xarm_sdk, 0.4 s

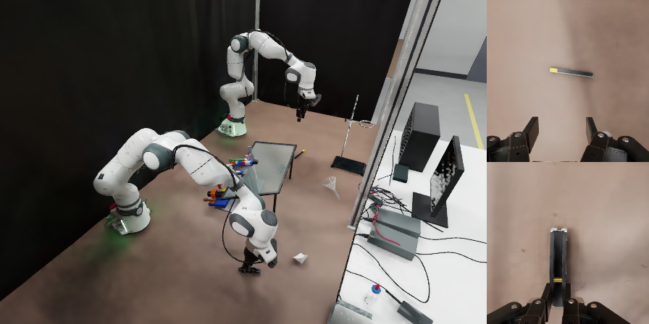R 623 -490 25, -24 -10 -97, 40 -92 -1, 16. L 499 498 275, -3 1 -100, -8 -100 -1, 58. Camera 954 -1103 1122, -39 70 -60, 88 48 0
right.set_servo_cartesian([622.6, -489.7, 24.8, -179.6, 15.2, 23.6])
right.set_gripper_position(158)
left.set_servo_cartesian([499.4, 498.2, 275.1, -179.6, 2.0, -4.5])
left.set_gripper_position(562)

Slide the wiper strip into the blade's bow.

right.set_servo_cartesian([622.6, -489.7, 24.8, -179.6, 15.1, 23.6])
right.set_gripper_position(0)
left.set_servo_cartesian([514.0, 520.9, 225.1, -182.9, -1.6, -27.0])
left.set_gripper_position(600)
